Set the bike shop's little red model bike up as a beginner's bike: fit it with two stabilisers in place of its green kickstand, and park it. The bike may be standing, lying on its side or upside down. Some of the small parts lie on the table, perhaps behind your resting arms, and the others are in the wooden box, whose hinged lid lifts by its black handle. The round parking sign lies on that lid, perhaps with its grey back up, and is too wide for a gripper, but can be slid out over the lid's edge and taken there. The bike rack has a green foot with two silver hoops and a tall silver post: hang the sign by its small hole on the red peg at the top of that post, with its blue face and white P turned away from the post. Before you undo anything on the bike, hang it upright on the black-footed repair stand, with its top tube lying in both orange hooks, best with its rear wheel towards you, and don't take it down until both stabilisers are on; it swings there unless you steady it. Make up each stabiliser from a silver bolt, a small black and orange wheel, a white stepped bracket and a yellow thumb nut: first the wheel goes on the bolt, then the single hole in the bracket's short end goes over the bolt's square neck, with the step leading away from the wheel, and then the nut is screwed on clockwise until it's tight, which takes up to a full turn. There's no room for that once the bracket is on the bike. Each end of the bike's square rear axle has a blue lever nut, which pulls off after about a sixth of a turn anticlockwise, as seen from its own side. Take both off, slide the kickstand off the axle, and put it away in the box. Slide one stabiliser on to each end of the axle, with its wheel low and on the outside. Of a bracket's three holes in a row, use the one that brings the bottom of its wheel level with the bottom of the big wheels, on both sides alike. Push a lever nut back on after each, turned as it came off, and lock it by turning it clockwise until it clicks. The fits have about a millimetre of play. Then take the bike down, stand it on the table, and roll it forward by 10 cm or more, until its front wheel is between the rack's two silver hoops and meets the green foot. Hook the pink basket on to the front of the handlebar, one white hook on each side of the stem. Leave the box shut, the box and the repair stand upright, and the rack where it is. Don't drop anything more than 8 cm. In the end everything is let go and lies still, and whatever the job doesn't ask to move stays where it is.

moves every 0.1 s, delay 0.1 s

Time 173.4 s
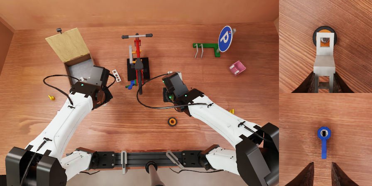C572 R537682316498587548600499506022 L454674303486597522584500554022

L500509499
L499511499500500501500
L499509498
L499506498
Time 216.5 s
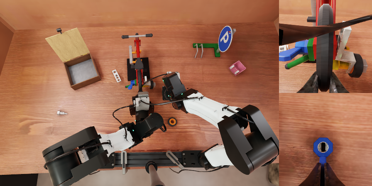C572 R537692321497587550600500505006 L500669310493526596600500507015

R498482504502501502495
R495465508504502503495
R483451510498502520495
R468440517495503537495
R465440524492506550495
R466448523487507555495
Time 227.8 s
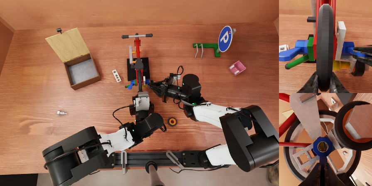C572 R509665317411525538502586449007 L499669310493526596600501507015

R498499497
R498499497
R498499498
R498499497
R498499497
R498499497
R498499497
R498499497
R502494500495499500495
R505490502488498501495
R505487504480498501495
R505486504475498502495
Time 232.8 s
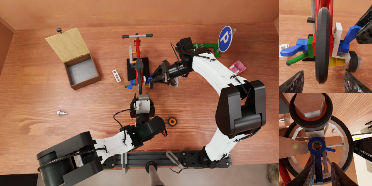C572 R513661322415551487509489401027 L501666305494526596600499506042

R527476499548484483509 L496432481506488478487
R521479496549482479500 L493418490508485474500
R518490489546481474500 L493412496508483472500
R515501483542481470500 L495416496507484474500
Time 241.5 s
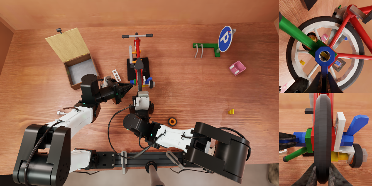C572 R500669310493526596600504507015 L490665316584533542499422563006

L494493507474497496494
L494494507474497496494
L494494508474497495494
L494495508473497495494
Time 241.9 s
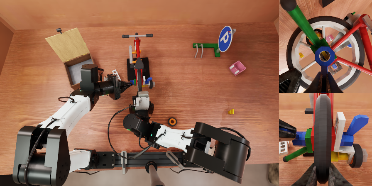C572 R499669310492526596600504507015 L490663318585545529498448586006

L494495509473497495494
L494496509473497495494
L494496509473497496494
L494497509476497496494
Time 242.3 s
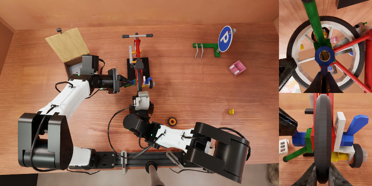C572 R499669310492526596600504507015 L490662319586550514497478598006

L494498508479496497494
L493499507485496497494
L493500507488496498494
L497500503492498498494
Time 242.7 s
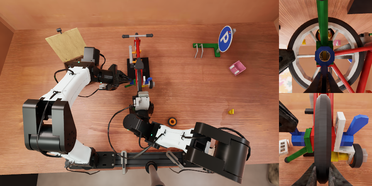C572 R499669310492526596600504507015 L489662321586551505496497600006

L502500501495499499494
L494500502499499499494
L485500504500499499494
L481500504
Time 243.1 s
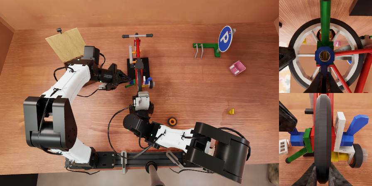C572 R499669310492526596600504507015 L488662321586551504496500600006

L480500504
L486499501501499499494
L491497499500500498494
L494497499
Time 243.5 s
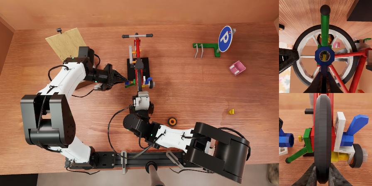C572 R500669310492526596600504507015 L484663320585552503495501600006

L496497502
L497498503
L497498503
L497498502
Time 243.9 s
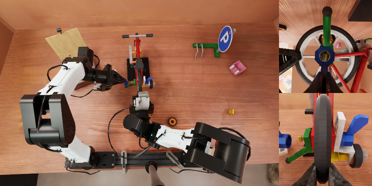C572 R500668310492526596600504507015 L483663320585552503496500600006

L497498502
L498497502
L500497501
L501497500
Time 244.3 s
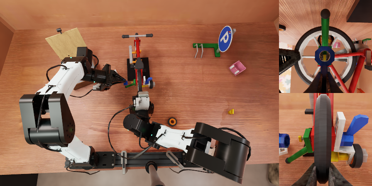C572 R500668310492526596600504507015 L482663320586552504495500600006

L501498500
hold
hold
hold
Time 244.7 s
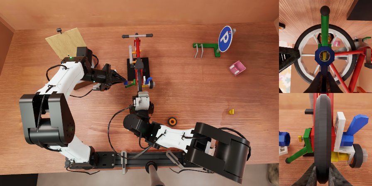C572 R500668310492526596600504507015 L483662321586550504495500600006

hold
hold
L496507496509510511494
L491515493518521522494
L484514493530531531494
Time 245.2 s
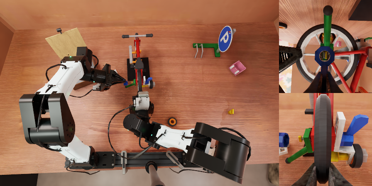C572 R500668310492526596600504507015 L481662319584555501500498600006

L479512493536536536494
L477515490536539538494
L475516487535540539494
L473514488534540539494
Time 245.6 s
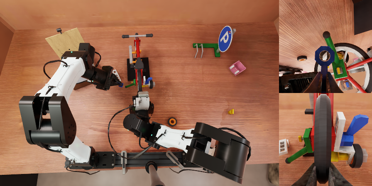C572 R500668310492526596600504507015 L477666317565576496532477592006

L472516488533539540494
L470521488532538541494
L469523487532537542494
L467524487532536542494
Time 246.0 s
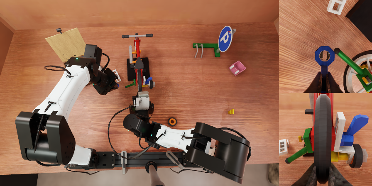C572 R500668310492526596600504507015 L472670315536593508571467562006

L466525487531535542494
L467529487530532541494
L469533485529530539494
L474540485520521530494
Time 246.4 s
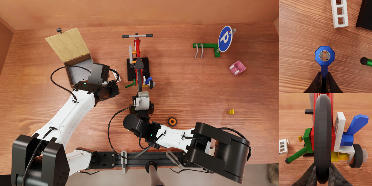C572 R500668310492526596600504507015 L466679314512592537595478522006

L479545485511513522494
L486535491504507515494
L490527494500504511494
L493514496501502509494
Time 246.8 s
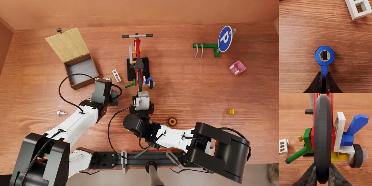C572 R500668310492526596600504507015 L462690312504587548599492507006

L494508495501501507494
L494506493501501507494
L494505493501501506494
L494506493500501506494
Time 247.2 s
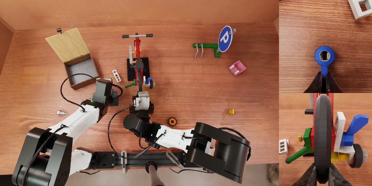C572 R500668310492526596600504507015 L462691313503587549600493506006

L494505493500501506494
L496503495500501505494
L497501497501500503494
hold
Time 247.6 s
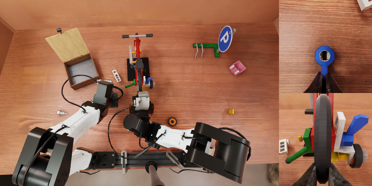C572 R500668310492526596600504507015 L461693311499587548600498505006

hold
hold
hold
hold
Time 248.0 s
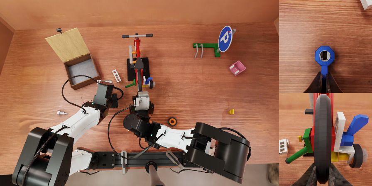C572 R500668310492526596600504507015 L460693311498587549600499506006

hold
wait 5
L501500501500500500516
L501500501500500500516
L501500501500500500512
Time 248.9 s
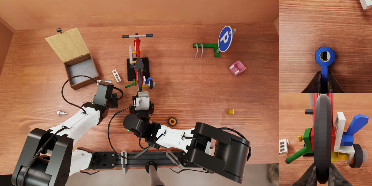C572 R500668310492526596600504507015 L460693311498587549600499505021

hold
L502485500502500499500
L503469499503499498500
L507456497505508497517
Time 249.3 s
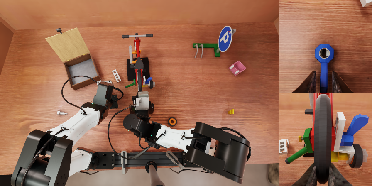C572 R500668310492526596600504507015 L460691309498588548600499505021

L512450500507516496517
L519445514515531494508
L525442525521542493500
L527452526522548491500
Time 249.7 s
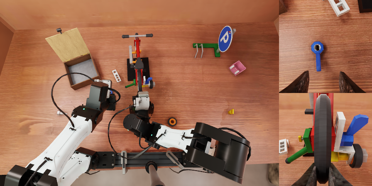C572 R500668310492526596600504507015 L462678309510583555599496489037

L531460523521552490500
L533469516520553489500
L535472514521554488500
L535474512521554486500
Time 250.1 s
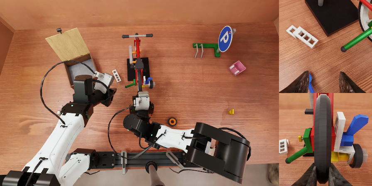C572 R500668310492526596600504507015 L468669316542571557584492447037

L533474511522553485500
L531475511523551484500
L529477511524550484500
L528478511522544484500
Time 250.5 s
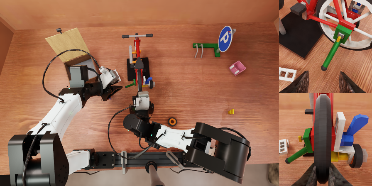C572 R500668310492526596600504507015 L477667319574557535548491413037

L526479512521539484500
L520485509516528487500
L514492508512520489500
L510494504508512492500
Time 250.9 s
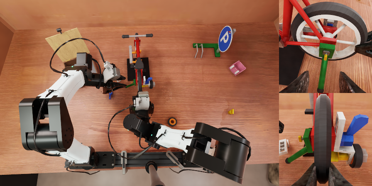C572 R500668310492526596600504507015 L484666321588546508512493401037

L506493506508507493500
L504491506506504494500
L504492506504502495500
L503493506502501495500
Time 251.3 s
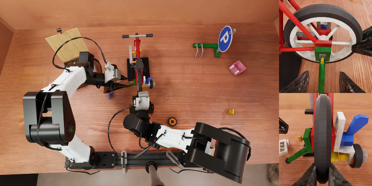C572 R500668310492526596600504507015 L484666321589545506507498400037

L503493505501501495500
L503494504501501496500
L502496503501501497500
L501498501
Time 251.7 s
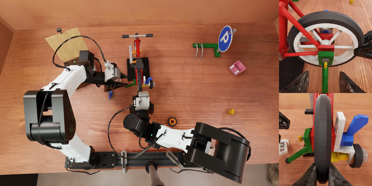C572 R500668310492526596600504507015 L485664322591541506506500400037

hold
hold
hold
hold
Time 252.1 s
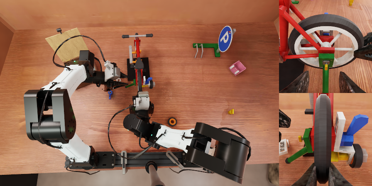C572 R500668310492526596600504507015 L485664322591540505506500400037

L506507497497498501500
L512513494495497502500
L517515491493497501500
L517514489492497501500
L515506494496498501500
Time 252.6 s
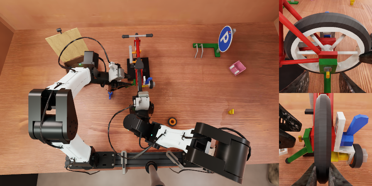C572 R500668310492526596600504507015 L491667323592539506506501400037

L513502497499499501500
L507500496
L502502494498498502500
L498502494497497502500
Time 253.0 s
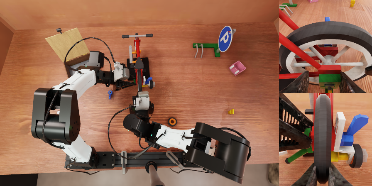C572 R500668310492526596600504507015 L494667323592539505505502400037

L498502494498498502500
L498502494499498502500
L498501494
L498501496
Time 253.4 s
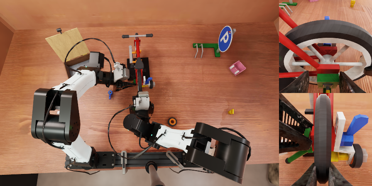C572 R500668310492526596600504507015 L494668322592539505506500400037

hold
hold
L500501499500500501476
L500500500500500500476
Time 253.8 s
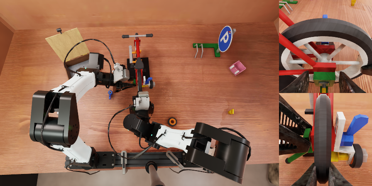C572 R500668310492526596600504507015 L494668322591540506507500400025

L500500500500500500489
L501500500500500500493
L498495502502501508493
L495491505504501515493
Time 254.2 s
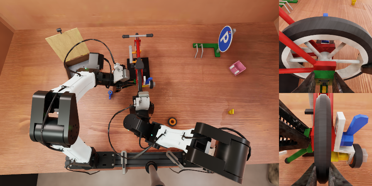C572 R500668310493525596600504507015 L494668322591542506507499400022

L488493507504500513490
L483496508505500507490
L481496507504500502490
L480497504
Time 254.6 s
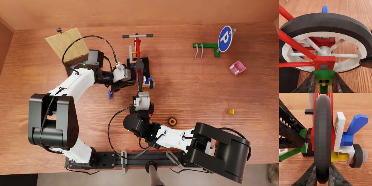C572 R500668310492525596600505507015 L491668321585552506507500400022

L482497504502500500490
L486498504
L491497506503500501490
L493497508504500500490
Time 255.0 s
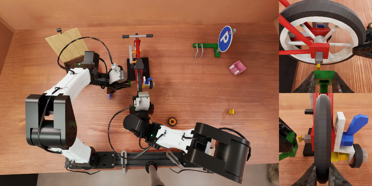C572 R500668310492526596600505507015 L487668320585552505507498400022

L494496508
L494496508
L495496508
L495496508
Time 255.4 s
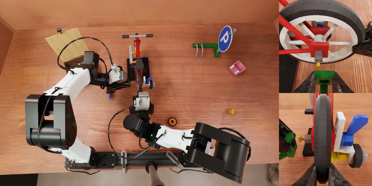C572 R500668310492526596600504507015 L487668320585553505506499400022

L496496507
L498497505
L499499503
hold
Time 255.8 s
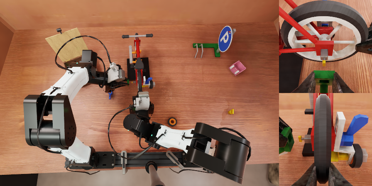C572 R500668310492526596600504507015 L486667321585552507507502400022

hold
hold
hold
hold
hold
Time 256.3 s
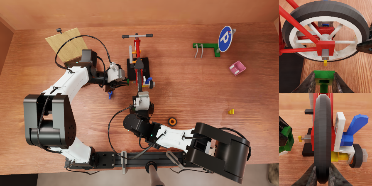C572 R500668310492526596600504507015 L486667322585552507507502400022

hold
hold
hold
R500500500500500500536 L481495510497491506490
R500500500500500500536 L461491520494481513490
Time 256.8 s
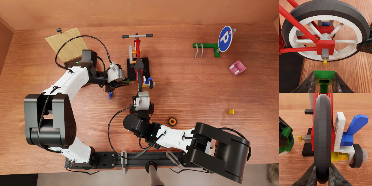C572 R500668310493526596600504506030 L485667322585553507508500400022

R499500499500500500520 L437496533492472519490
R498500498 L424503539490467523490
R499494486501500502500 L417505543492465525490
R500487473502500504500 L415508543492465526490
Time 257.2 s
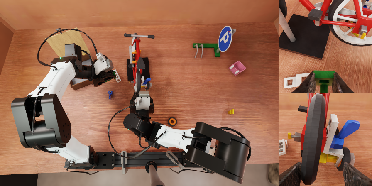C572 R501669310494526596600503506050 L466665332572565524534497406022

R499487469501499504500 L416514540491466525490
R500490471500499503500 L417518537491466524490
R501497483500501503500 L426521533492470521490
R500498491501501505500 L434523531494473519490
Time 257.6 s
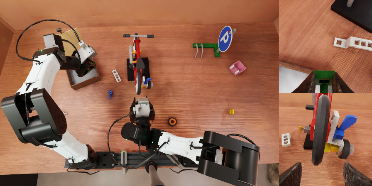C572 R500667301493527596600500508050 L438668347542582540565503424022

R500497496501501505500 L455534519494481514490
R500498496501500503500 L472545507494488509490
R499498496 L485546500495493505490
R499498496 L492546496496495504490
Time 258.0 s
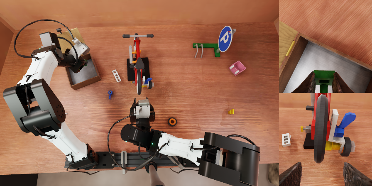C572 R501666301493526596600501507050 L428678354529585543574509433022

R499498497 L495538493496496503490
R500498498 L496528494496496503490
L496518494497497502490
L497514494497497502490
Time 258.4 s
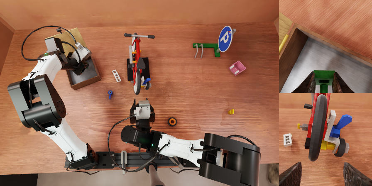C572 R500666300493525596600503507050 L427685355528586543575509434022

L497513492497497502490
L498513492496497502490
L498513492496497502490
L498513492496497502490
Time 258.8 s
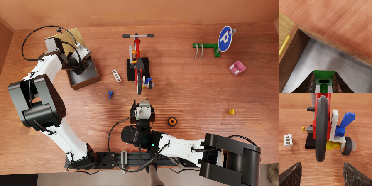C572 R500666300492525596600503507050 L427685355527586544575510434022

L498511493497498502490
L499507496
L499503498
hold
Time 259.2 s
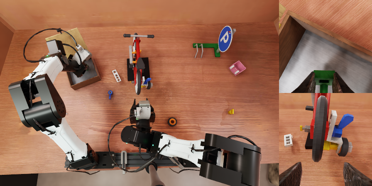C572 R500666300492525596600503507050 L426688353525587542576509436022

hold
hold
hold
hold
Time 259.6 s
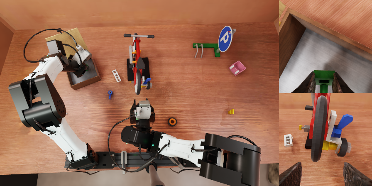C572 R500666300492525596600503507050 L426688353525587542576509436022

hold
hold
hold
hold
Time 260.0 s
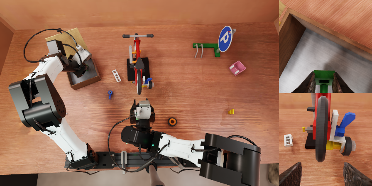C572 R500666300492525596600503507050 L426688353525587542576509436022

hold
hold
hold
hold
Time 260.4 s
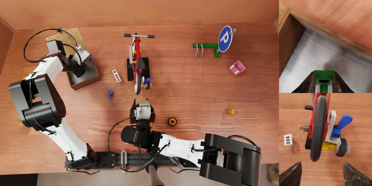C572 R500666300492525596600503507050 L426688353525587542576509436022

hold
hold
hold
hold
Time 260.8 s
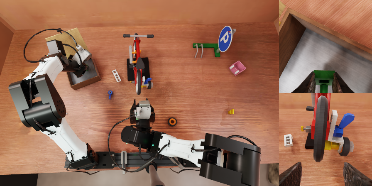C572 R500666300492525596600503507050 L426688353525587542576509436022

hold
hold
hold
hold
